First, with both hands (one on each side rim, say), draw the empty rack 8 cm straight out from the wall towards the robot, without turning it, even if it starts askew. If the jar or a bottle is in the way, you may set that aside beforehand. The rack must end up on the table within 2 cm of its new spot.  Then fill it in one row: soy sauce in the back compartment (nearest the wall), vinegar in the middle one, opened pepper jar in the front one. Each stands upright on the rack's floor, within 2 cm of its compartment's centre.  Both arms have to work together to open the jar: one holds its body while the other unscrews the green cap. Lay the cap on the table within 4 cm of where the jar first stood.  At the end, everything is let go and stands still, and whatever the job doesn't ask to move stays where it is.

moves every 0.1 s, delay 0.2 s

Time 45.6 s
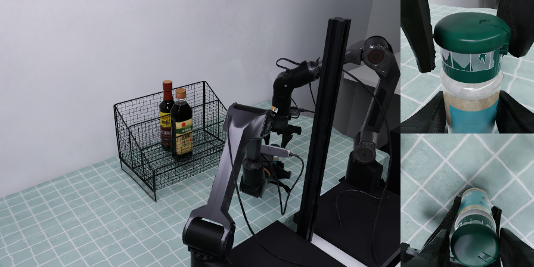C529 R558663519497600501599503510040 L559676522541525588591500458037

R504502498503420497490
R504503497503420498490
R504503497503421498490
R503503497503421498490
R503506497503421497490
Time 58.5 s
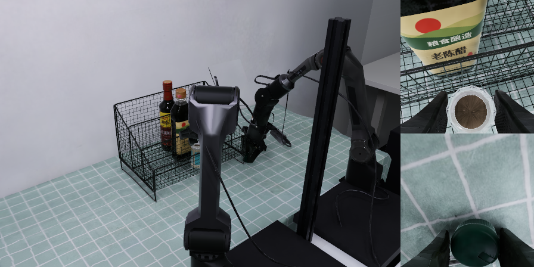C529 R539684539475597494537503407040 L495652514475578558592499540035

R497498498 L499509500
R497498498 L499509500
R497498498 L499509500
R497498498 L499509500
R497498498 L499507499
R497498498 L499505499
R498499499 L499502499
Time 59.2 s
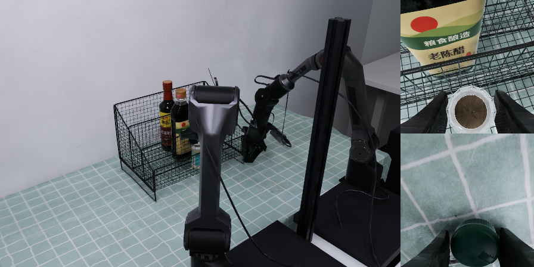C529 R539683539475597494536503407040 L495653514476578557592499540035

R498499500
hold
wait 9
R500500500500500500514 L500500500500500500517
R500500500500500500510 L500500500500500500517
R500500500500500500508 L500500500500500500514
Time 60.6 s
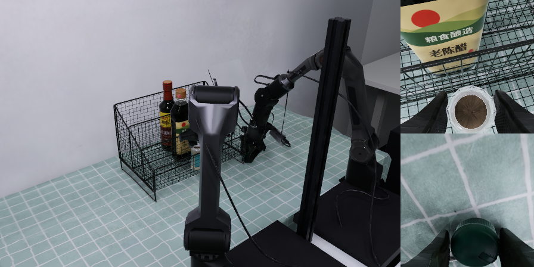C529 R539683539474596493536503407041 L495654514476578557592499540037

hold
hold
hold
hold
R505486501501499500500 L502487494499501500500
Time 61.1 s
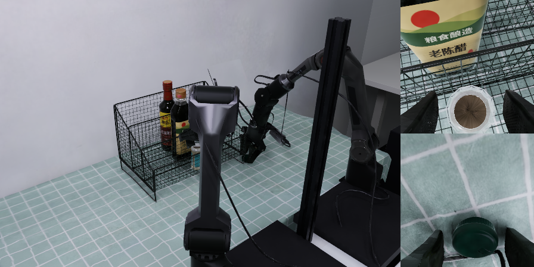C529 R539683539474596493536503407049 L495654514476578557592499540051

R509473502502497500500 L505474488
R514468503505491500500 L508462481499508500500
R518469504509485500500 L510456478500514500500
R519477506511481500500 L512459479500520500500
R520484505512480499500 L510466479500522500500
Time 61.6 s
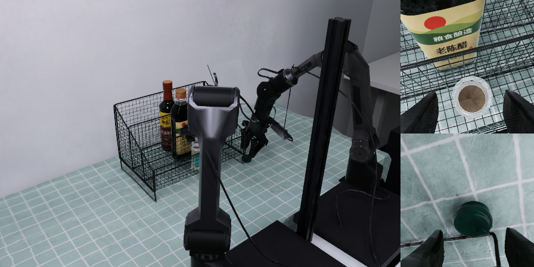C529 R540674539472596496543508410049 L497645509480579559594499533051

R520489504512479497500 L509475481499520500500
R520491504513479497500 L509480483499517500500
R519491504513479497500 L507488488499511500500
R518491504513479496500 L505494493499506499500
R517491505513479495500 L503497496
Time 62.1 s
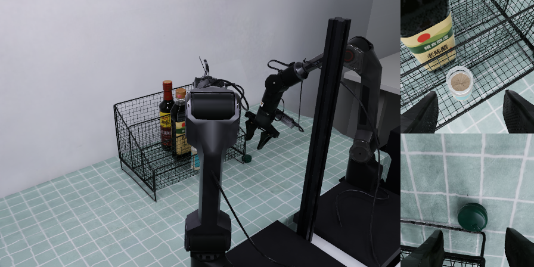C529 R546669540474596503567520428049 L500634503495578562600500508051

R517491505513479495500 L502497497
R517492504512479495500 L502497497
R517492504512479494500 L502497497
R514493503510482494500 L502497497
R513494503509484494500 L502497497
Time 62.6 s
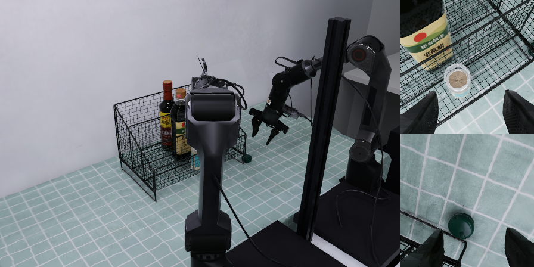C529 R551665542476597511585526454049 L500634503497579562600499506051

R510496501505490495500 L502497497
R508498500503494497500 L502497498
R506500499501497498500 L501498499
R505500499
R505500499
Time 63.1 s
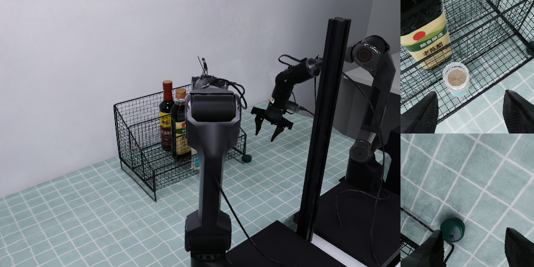C529 R554664543478597514591525467049 L500634502497579561600498506051

R504500499
R504500499
R504500500
R504500500
R504500500
R504500499
R503500499
R503500500
R502500500
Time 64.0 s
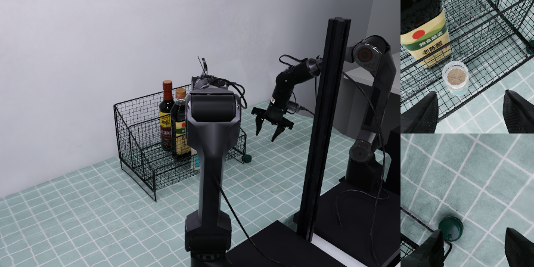C529 R554664543478597514591525467049 L500633502498579561600498506051

R502500500
R502500500
R502500500
R502500500
hold
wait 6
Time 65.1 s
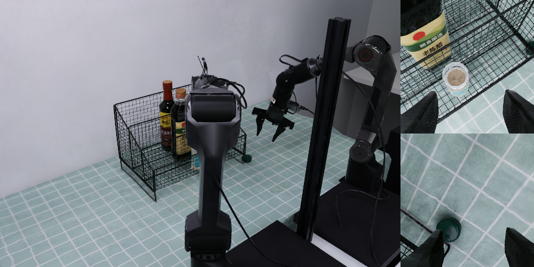C529 R555664543479597514592525468049 L500633502498579562600498506051

hold
hold
hold
hold
hold
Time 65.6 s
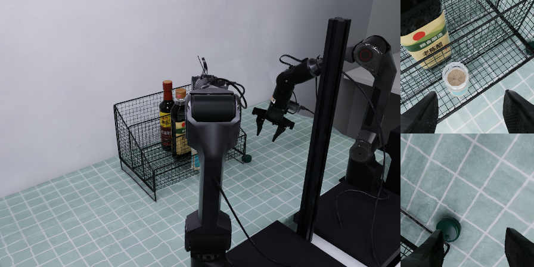C529 R555664543479597514592525468049 L500633502498579562600498506051

hold
hold
hold
hold
hold
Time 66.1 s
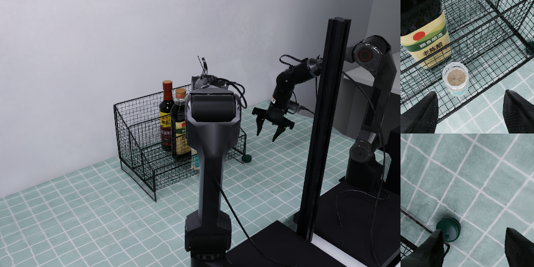C529 R555664543479597514592525468049 L500633502498579562600498506051

done
